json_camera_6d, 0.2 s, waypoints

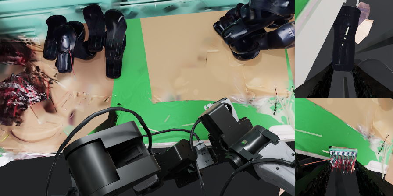R 214 92 813, 17 -6 98, 88 -44 -17, 54. L 141 183 900, 64 5 77, 36 87 -35, 44. Camera 850, -9 -35 -93
{"right": {"position": [0.214, 0.092, 0.813], "rotation": [-0.438, -0.899, 0.022, 0.883, -0.435, -0.174], "gripper": 0.054}, "left": {"position": [0.141, 0.183, 0.900], "rotation": [0.679, -0.499, -0.538, 0.357, 0.865, -0.352], "gripper": 0.044}}

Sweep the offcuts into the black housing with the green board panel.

{"right": {"position": [0.167, 0.034, 0.833], "rotation": [-0.429, -0.903, 0.041, 0.890, -0.430, -0.150], "gripper": 0.014}, "left": {"position": [0.113, 0.186, 0.900], "rotation": [0.675, -0.499, -0.543, 0.351, 0.865, -0.358], "gripper": 0.000}}
